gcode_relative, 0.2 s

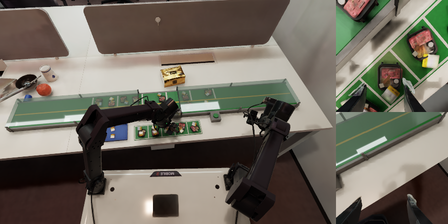R 225 -434 167, 57 -28 -77, -44 -90 0, 57. L 273 -12 38, 23 -19 -95, -64 -77 0, 52. Camera -166 0 866, 54 -2 -84, -3 -100 1

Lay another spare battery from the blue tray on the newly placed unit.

T1 G91 G1 X0.0 Y0.0 Z0.0 A0.0 B0.0 C0.0 S57.7
T2 G91 G1 X-4.4 Y27.3 Z4.0 A0.0 B0.0 C3.2 S52.2
